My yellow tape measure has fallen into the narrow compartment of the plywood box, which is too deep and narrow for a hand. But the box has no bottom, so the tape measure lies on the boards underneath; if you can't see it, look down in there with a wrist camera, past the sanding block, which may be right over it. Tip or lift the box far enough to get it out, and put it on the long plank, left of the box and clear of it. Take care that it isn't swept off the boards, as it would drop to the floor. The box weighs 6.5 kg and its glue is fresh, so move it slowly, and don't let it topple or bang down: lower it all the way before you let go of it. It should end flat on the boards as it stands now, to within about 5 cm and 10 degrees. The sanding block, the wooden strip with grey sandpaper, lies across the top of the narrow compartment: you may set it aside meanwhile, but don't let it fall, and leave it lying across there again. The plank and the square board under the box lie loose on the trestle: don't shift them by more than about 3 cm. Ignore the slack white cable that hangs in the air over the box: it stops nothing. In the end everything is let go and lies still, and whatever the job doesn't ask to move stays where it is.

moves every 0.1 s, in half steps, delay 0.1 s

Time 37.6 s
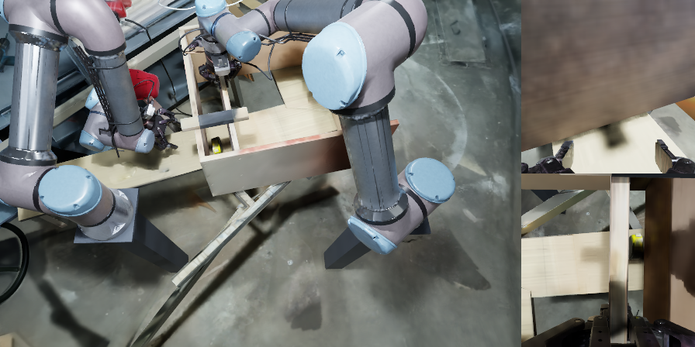C567 R470730429499600500402499479019 L429777405576564490487500401087

R512476509
R513476508
R513476508501500504490
R513476508
R513474508501500504490
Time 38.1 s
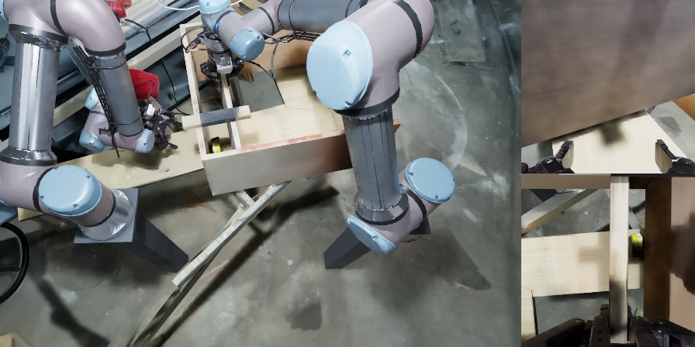C567 R471729429497600500402498479019 L429777405576564490487500401087

R515474507502502506490
R515474507502502506490
R516472508502502506490
R516474508
R516474508502500506490
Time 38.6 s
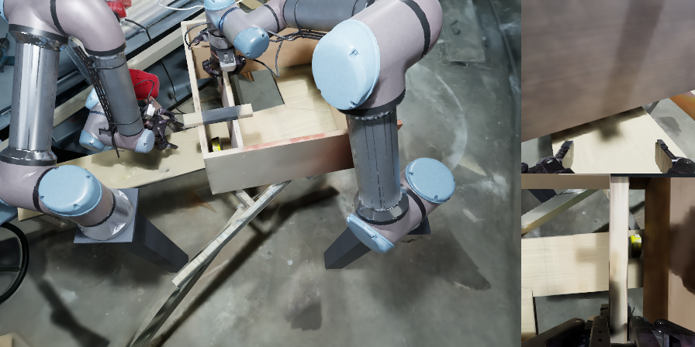C567 R473726429495600500402495479019 L429777405576564490487500401087

R516474508
R516472508
R516472508502502506490
R518472507
R518472507502502506490
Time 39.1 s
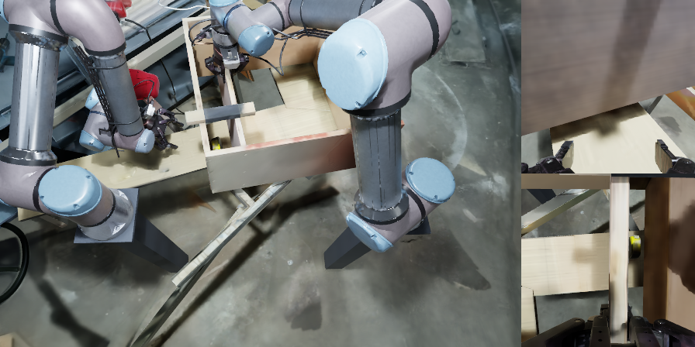C567 R474723429492600500403492479019 L429777405576564490487500401087

R518472507502502506490
R519474509
R519474509502500506490
R519474509
R519474509
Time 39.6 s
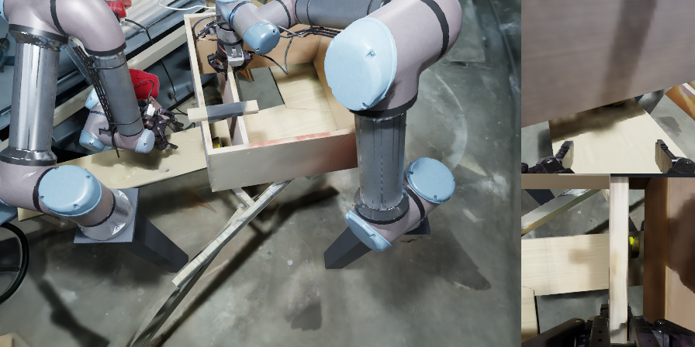C567 R476721429490599500403490479019 L429777405576564490487500401087

R519474509501500504490
R519474509501502504490
R518474507502502506490
R518476507
R518476507
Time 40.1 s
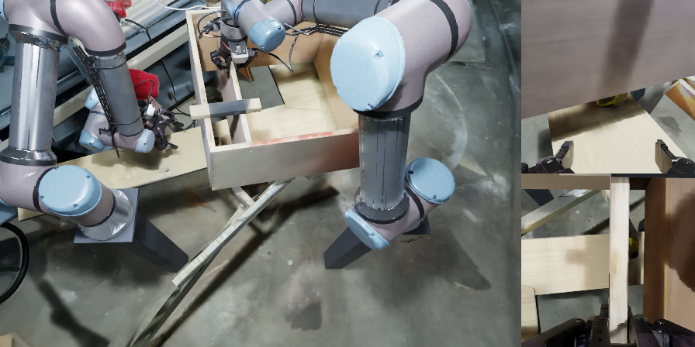C567 R478718430487599500403487479019 L429777405576564490487500401087

R518476507501500504490
R518476507501500504490
R518478507
R518478507501502504490
R518478507
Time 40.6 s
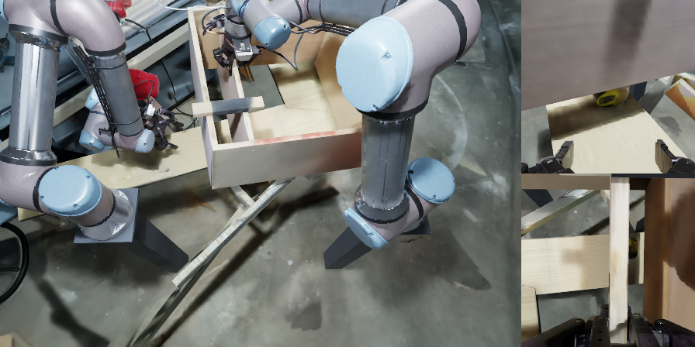C567 R480715430485599499403485479019 L429777405576564490487500401087

R518478507502502506490
R518480507
R518480507
R515482507
R515482507
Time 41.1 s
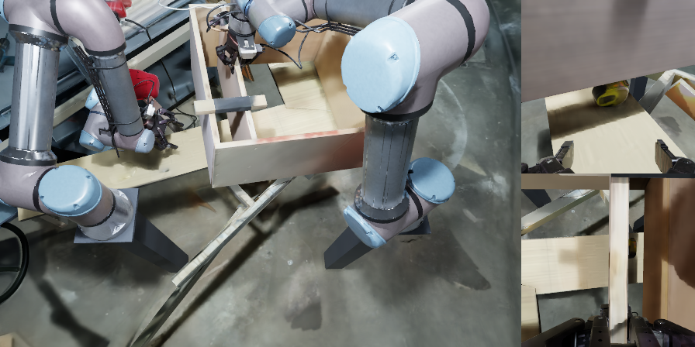C567 R481713430482598499404483479019 L429777405576564490487500401087

R515484507502500503490
R515484507
R515484507
R513486508
R512486506501502502490
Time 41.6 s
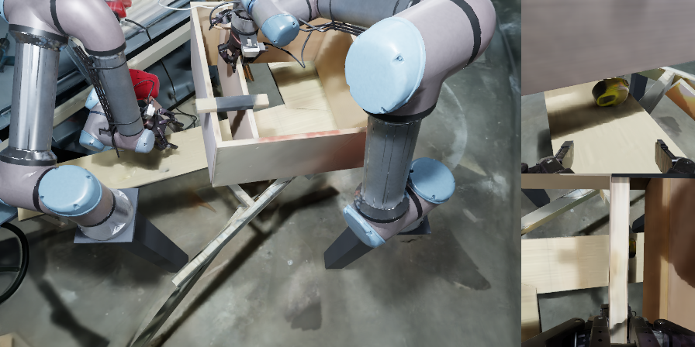C567 R483712430481598500404481479019 L429777405576564490487500401087

R512486506
R512488506
R509490506
R509492506
R508492507
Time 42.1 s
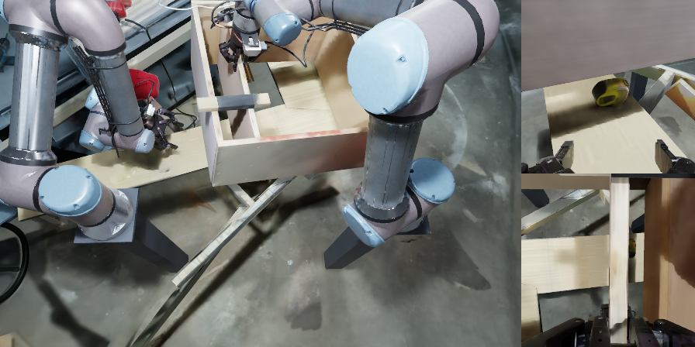C567 R483711430480598499404481479019 L429777405576564490487500401087

R508492507
R506494505
R506494505
R506494505
R506494505
R506494505
R506494505
R506494505
R506494505
R506494505 L507502500499498498500
R506494505 L512504499
R506494505 L523506498498496494500
R506494505 L530510497498496491500
R506494505 L535510497498496491500
R506494505 L538512494498496491500
R506494505 L538512494498496491500
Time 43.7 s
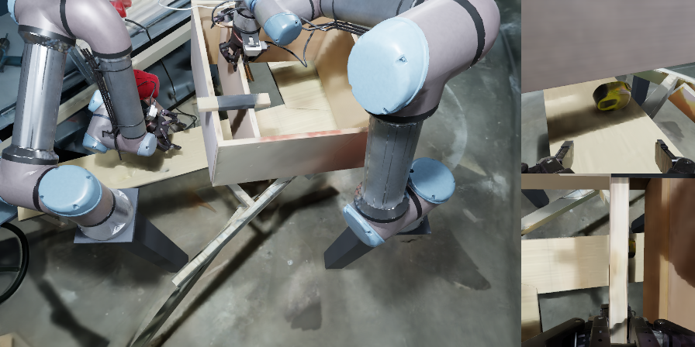C567 R483711430480598499404481479019 L432778405578562491489500401087

R506494505 L541514495498496491500
R506494505 L541514495498496491500
R506494505 L539512496500496490500
R506494505 L531510495498498491500
R506494505 L529510496500498493500
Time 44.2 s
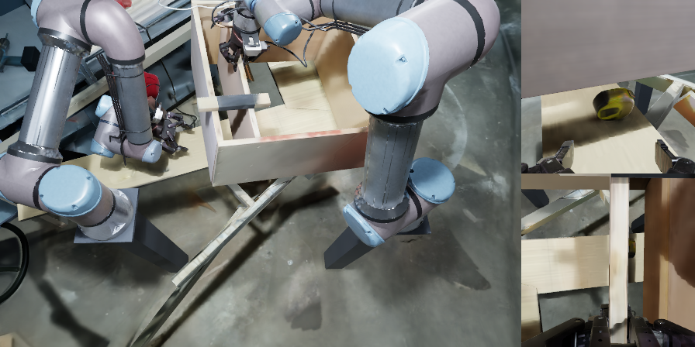C567 R483711430480598499404481479019 L439780404581558493491500400087

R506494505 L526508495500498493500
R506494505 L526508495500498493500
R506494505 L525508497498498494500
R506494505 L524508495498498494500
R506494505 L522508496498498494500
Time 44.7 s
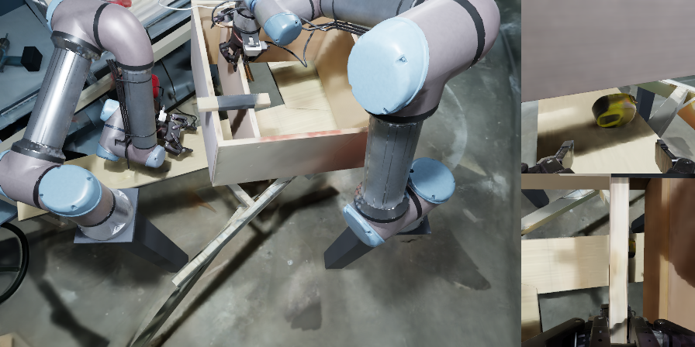C567 R483711430480598499404481479019 L443782403583555493492500400087

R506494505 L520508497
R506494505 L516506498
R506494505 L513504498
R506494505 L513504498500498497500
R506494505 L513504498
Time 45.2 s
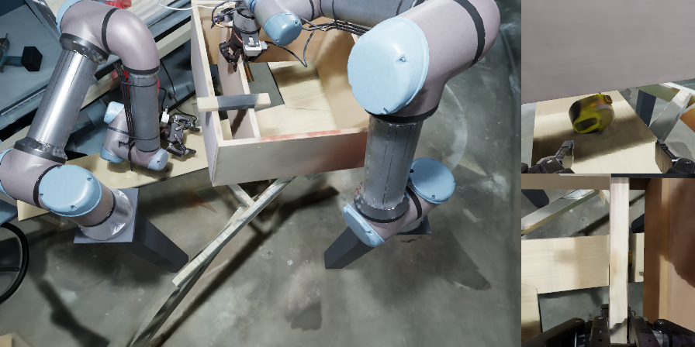C567 R483711430480598499404481479019 L445782403584553493493499400087

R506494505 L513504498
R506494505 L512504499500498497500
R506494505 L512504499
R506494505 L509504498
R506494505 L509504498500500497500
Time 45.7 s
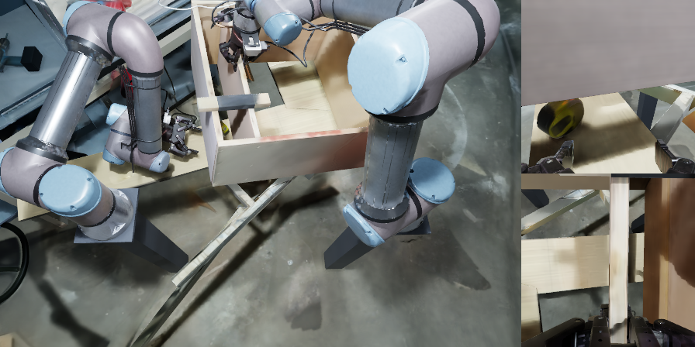C567 R483711430480598499404481479019 L447783403585552494494500400087

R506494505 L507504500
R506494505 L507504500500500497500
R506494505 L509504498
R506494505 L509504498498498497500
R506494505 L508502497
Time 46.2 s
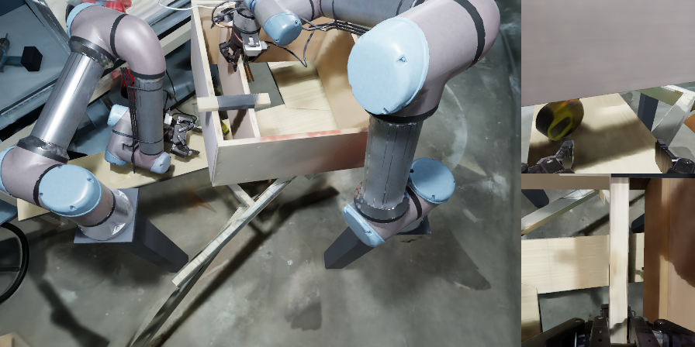C567 R483711430480598499404481479019 L448783403586551495494500400087

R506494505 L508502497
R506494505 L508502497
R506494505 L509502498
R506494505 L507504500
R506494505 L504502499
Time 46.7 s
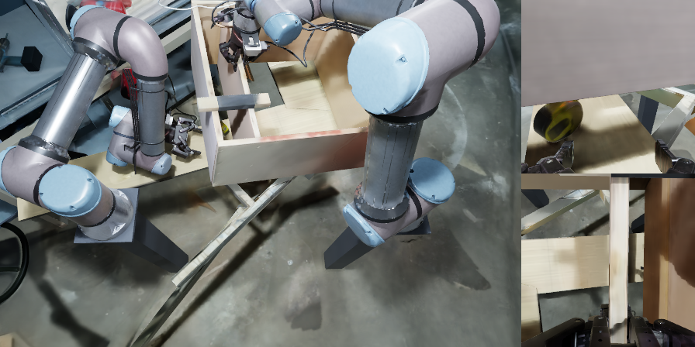C567 R483711430480598499404481479019 L449784403586551495494499400087

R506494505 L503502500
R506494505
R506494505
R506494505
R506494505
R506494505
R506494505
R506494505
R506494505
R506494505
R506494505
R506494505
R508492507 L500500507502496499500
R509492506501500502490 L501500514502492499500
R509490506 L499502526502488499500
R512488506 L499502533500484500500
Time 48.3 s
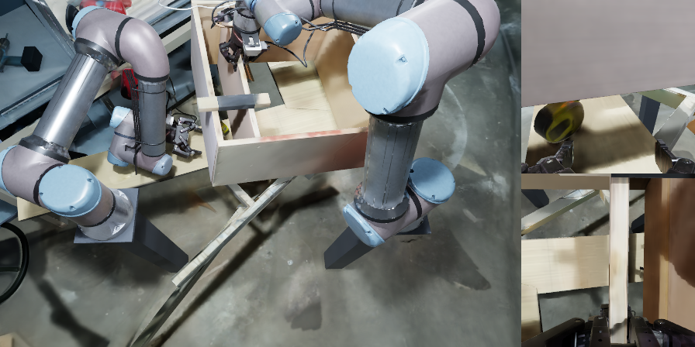C567 R484711430480598499404480479019 L450784404586550497496500400087

R512488506 L500502540500482500500
R512486506501502502490 L498502544500482500500
R515486507 L499502546500480500500
R515484507502502503490 L497502547500480500500
R515484507 L499502546500480500500
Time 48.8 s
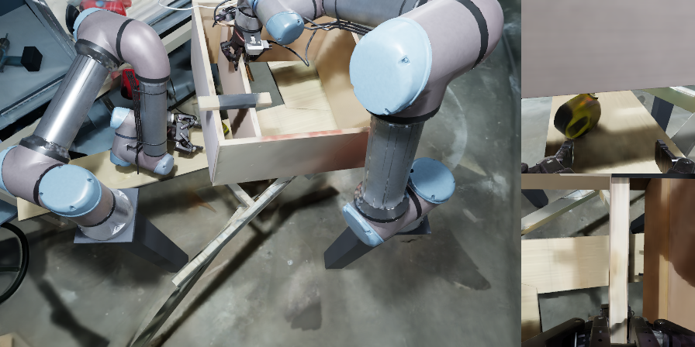C567 R484710430479598499404479479019 L450784410586550505506500400087

R515484507501502504490 L499502546500480500500
R515484507 L505502544500482500500
R515484507 L508502541500482500500
R515484507502500503490 L516504535500486500500
R516482505 L523504531500488500500
